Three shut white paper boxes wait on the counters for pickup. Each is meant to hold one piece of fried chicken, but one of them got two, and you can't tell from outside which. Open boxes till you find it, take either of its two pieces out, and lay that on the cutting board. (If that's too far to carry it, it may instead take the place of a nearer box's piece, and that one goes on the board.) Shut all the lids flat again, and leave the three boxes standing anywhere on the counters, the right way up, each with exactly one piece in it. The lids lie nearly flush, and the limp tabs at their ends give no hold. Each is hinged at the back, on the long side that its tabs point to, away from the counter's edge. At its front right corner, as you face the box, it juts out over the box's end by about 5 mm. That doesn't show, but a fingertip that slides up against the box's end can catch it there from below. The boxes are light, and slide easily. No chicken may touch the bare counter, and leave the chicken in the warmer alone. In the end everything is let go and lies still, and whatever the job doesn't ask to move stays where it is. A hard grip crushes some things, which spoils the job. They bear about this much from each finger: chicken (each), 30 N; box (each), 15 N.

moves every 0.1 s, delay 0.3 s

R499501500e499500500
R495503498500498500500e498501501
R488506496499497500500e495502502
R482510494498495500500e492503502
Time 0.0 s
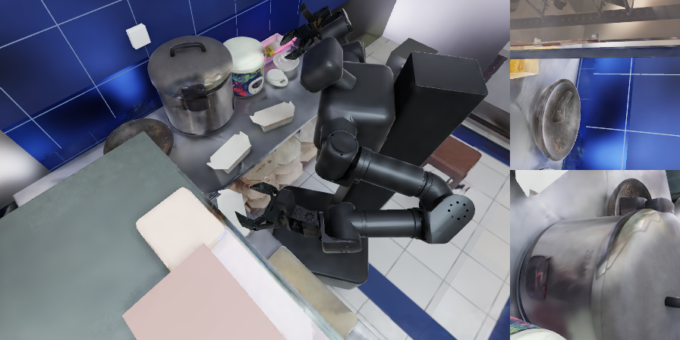C558 R530699534420558487482498598095e621712501 L488700347415525546547497588095e627664321

R476513490498493501500e489504503
R471515487498491501500e487506502
R466518482498490501500e484506503
R461520478498489501500e482506504
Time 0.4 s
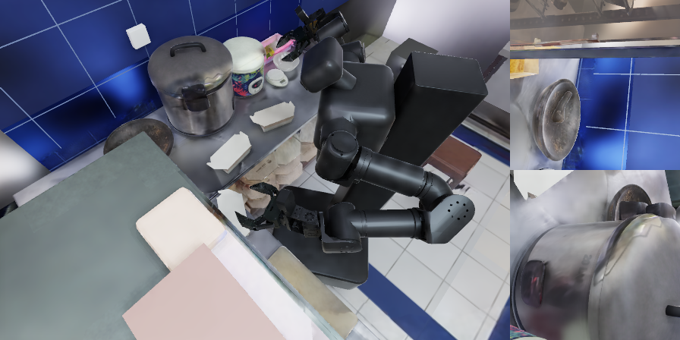C558 R524702532420558483478499597095e619712501 L488700347415525546547497588095e627664321

R458521472498487502500e481506504
R455522466498486502500e479506504
R453524460498486502500e477506504
R452525453498485502500e476505504
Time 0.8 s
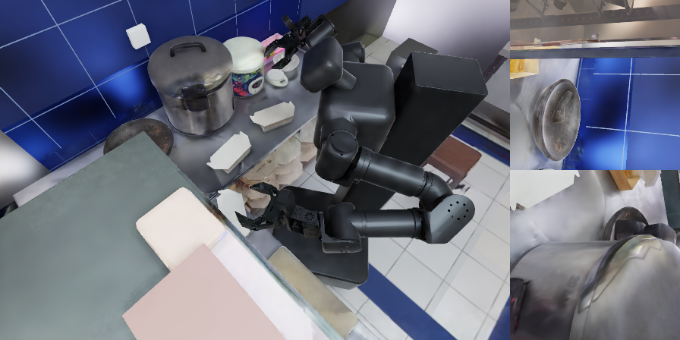C558 R513708526422557472466500594095e614714502 L488700347415525546547497588095e627664321

R453526446497484502500e476505504
R455526440498484502500e475504503
R458526435498484503500e475504502
R463526430498484503500e476503502
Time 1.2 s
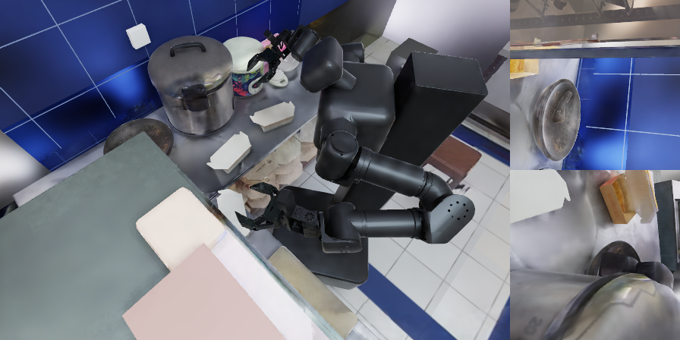C558 R492719508428553455447500585095e604717503 L488700347415525546547497588095e627664321

R469528427498484502500e476502502
R475529424498484502500e476502502
R482530423498485502500e477501501
R489531423499486501500e478500501
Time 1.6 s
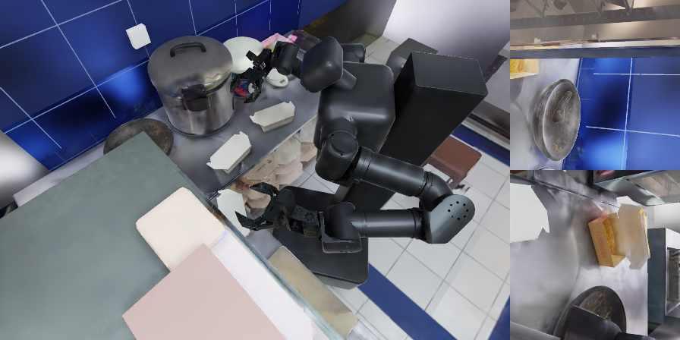C558 R476730482437549439430500571095e595719504 L488700347415525546547497588095e627664321

R496532425499487500500e479500501
R502532429499487500500e480499501
R509533435499488500500e482499501
R514533440500489500500e484498501
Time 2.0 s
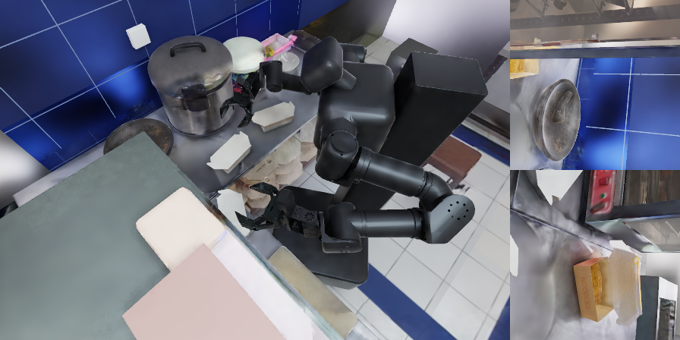C558 R469742452449545427418499557095e587719504 L488700347415525546547497588095e627664321

R518534446501490499500e485498501
R520533453501491499500e486498501
R522532460501492499500e488497502
R523531467501493499500e489497502
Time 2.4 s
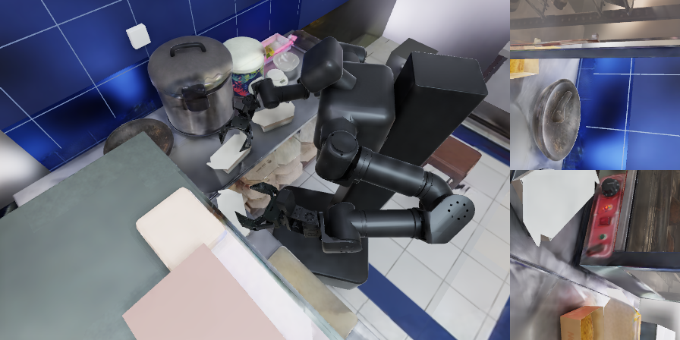C558 R472755426461544419410499543095e580719504 L488700347415525546547497588095e627664321

R522529473501494499500e491497502
R520526479501496498500e492498502
R518523485502496498500e494498502
R515518489502497499500e495498501
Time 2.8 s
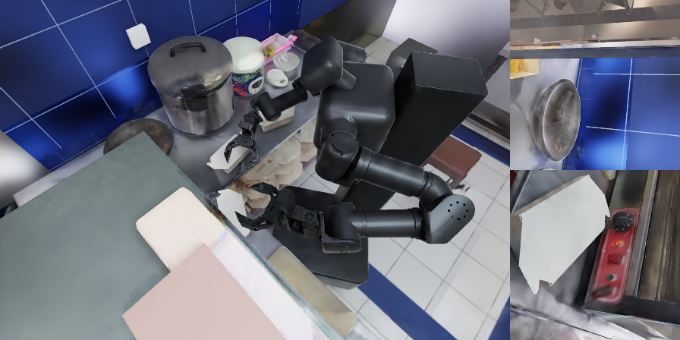C558 R480765411469545416406499535095e576718505 L488700347415525546547497588095e627664321

R510513493e497498501
R507508496e498499501
R503504500e499499501
hold
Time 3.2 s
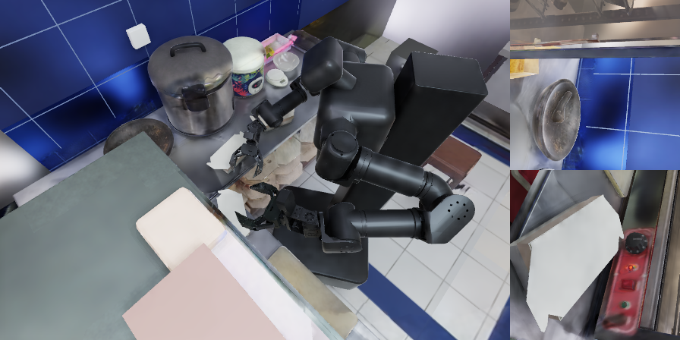C558 R487775404474547416405500530095e573717505 L488700347415525546547497588095e627664321

hold
hold
hold
hold
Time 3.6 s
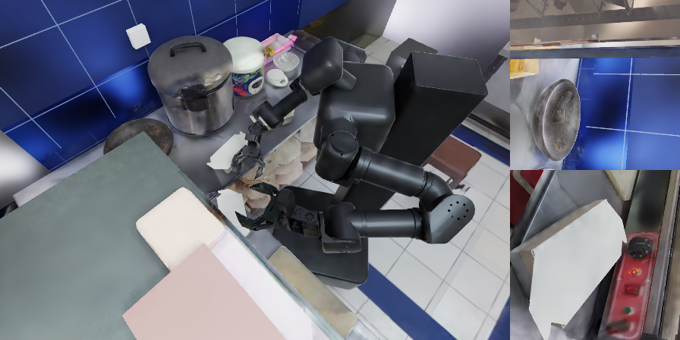C558 R489776403474547416404500529095e573717505 L488700347415525546547497588095e627664321

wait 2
R498504496500499500460
R496509492500499500460
R497507491500499500460
R497506490499500500460
R496508490500500500460
R497507492500500500460
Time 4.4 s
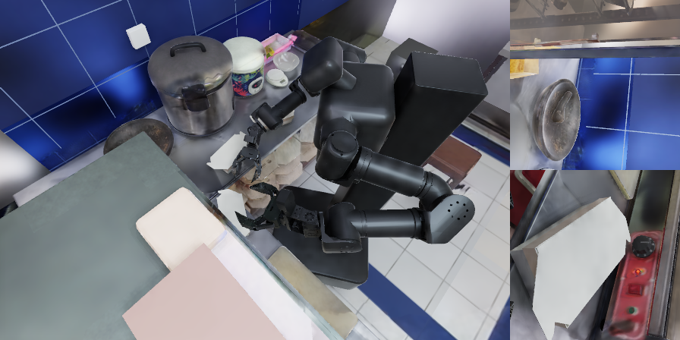C558 R488778402475548416404500529069e572718504 L488700347415525546547497588095e627664321

R497506491500500500462
R496509490500500500476
R497507490500499501490
R496506490
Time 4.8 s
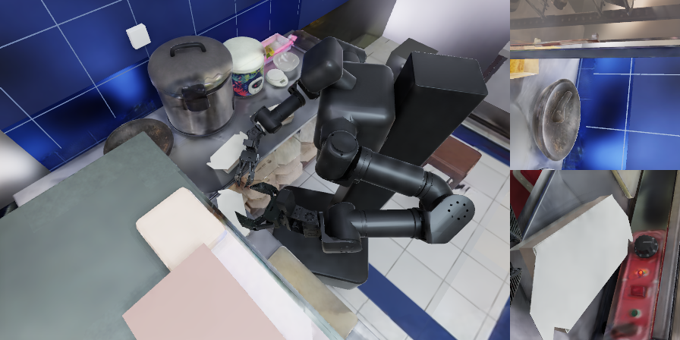C558 R487781399475547416404501529018e570719500 L488700347415525546547497588095e627664321

R496508490
R497505491
R498503490
R497503488
